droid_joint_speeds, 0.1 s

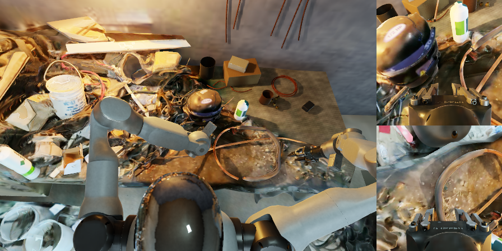R joints -109 -36 11 80 -47 38 35, 388 -519 111, 17 39 -91, 28 86 42, 44. L joints 151 81 -86 -99 -127 9 -50, 521 -111 112, 59 -23 -77, -58 -79 -20, 30. Camera -38 -15 1166, 49 1 -87, 3 -100 0

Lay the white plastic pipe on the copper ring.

[0.34, -0.26, -0.56, 0.10, 0.00, -0.30, 0.43, 0.56, -0.29, -0.46, 0.32, -0.40, 0.93, 0.49, 0.26, 0.69]
